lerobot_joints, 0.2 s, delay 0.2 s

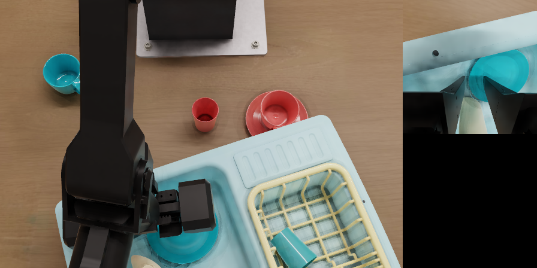R joints -11 133 81 -37 -7 163, 398 -56 64, 3 12 -99, -10 99 12, 28. Camera 539 11 787, -36 1 -93, 2 100 0
{"j1.pos": -11.1, "j2.pos": 133.0, "j3.pos": 81.0, "j4.pos": -37.4, "j5.pos": -7.0, "j6.pos": 163.3, "grip.pos": 32}

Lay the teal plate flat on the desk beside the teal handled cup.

{"j1.pos": -11.2, "j2.pos": 133.8, "j3.pos": 80.9, "j4.pos": -36.5, "j5.pos": -7.1, "j6.pos": 163.2, "grip.pos": 34}
